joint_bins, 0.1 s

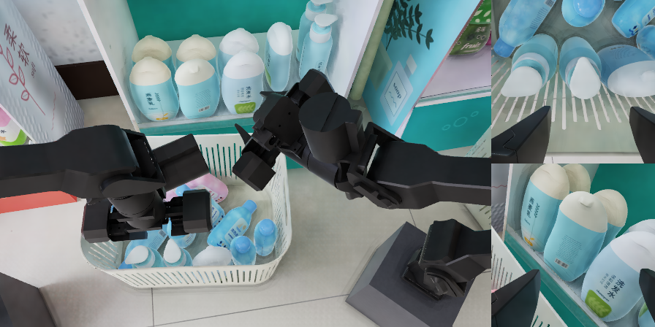R joints 11 66 30 13 21 -12, 244 -116 365, 76 54 -35, 64 -69 33, 60. L joints -10 107 77 -58 4 -69, 105 53 249, -4 -6 -100, -3 -100 6, 47. Camera -112 -63 887, 46 -5 -89, -11 -99 0

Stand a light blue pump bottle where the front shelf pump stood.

128 128 128 128 128 128 177 128 129 126 132 129 128 151
